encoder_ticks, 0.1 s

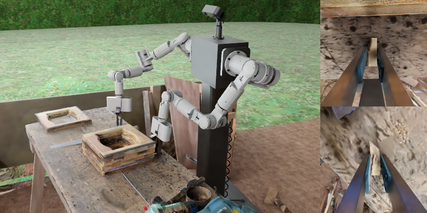R joints -45 51 43 -72 62 82 -43, 471 -403 13, 7 14 -99, 88 -47 -1, 14. L joints -109 -114 159 -75 0 102 -79, 366 48 15, 16 3 -99, 14 -99 0, 16. Camera 944 1679 913, -32 -88 -34, -94 34 0
1535,2625,2542,1232,2749,2984,1562,14,806,748,3855,1195,2042,3212,1152,16

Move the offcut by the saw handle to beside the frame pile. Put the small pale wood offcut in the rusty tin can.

1534,2625,2542,1231,2749,2984,1562,0,806,747,3855,1196,2043,3212,1152,0
